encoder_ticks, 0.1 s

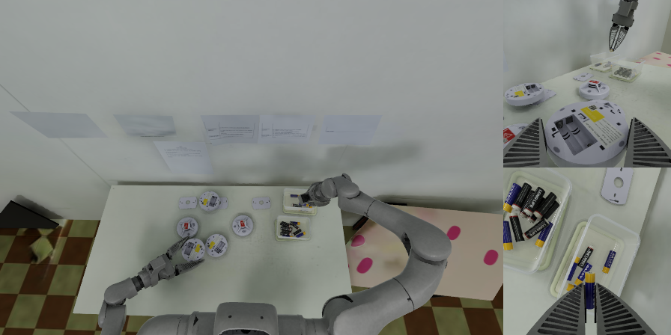R joints 58 -65 -131 -112 11 -22 47, 532 -257 102, 24 12 -96, 91 33 26, 12. L joints 103 28 -29 -106 -25 -15 -62, 294 252 83, 59 -73 -34, -78 -63 0, 115. Camera 38 -21 1296, 48 3 -87, 3 -100 -1
2712,1305,558,769,2168,1802,2580,12,3221,2368,1722,841,1767,1878,1341,115

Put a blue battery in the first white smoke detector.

2725,1286,562,712,2168,1756,2598,8,3213,2399,1744,842,1773,1864,1315,110
